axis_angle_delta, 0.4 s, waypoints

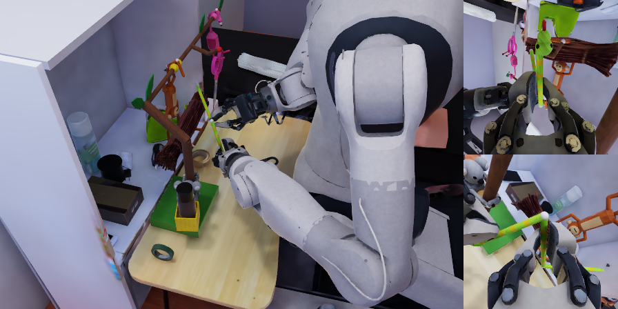R 368 -21 243, 81 52 -26, 55 -55 63, 9. L 328 24 197, 58 -73 -37, 73 67 -16, 7. Camera 53 802 957, 22 -69 -69, -95 -30 0

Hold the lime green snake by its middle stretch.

right position: -0.6 0.5 -0.6; rotation: 0.79 0.58 -0.20 14.4; gripper: 0.0
left position: 0.0 0.0 0.0; gripper: 0.0
